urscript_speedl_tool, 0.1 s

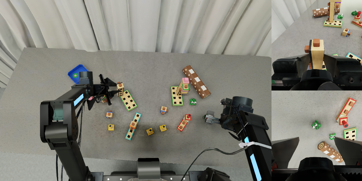R 364 747 192, 9 96 26, -95 1 32, 79. L -112 780 388, 74 58 34, 33 13 -93, 32. Camera 936, -2 90 43, 100 2 0

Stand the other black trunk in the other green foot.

speedl(in_tool([0.000, 0.000, 0.000, 0.00, 0.00, 0.00]), a=5) # right
rq_move(15) # right
speedl(in_tool([-0.050, 0.047, 0.029, 0.14, 0.08, -0.40]), a=5) # left
rq_move(255) # left
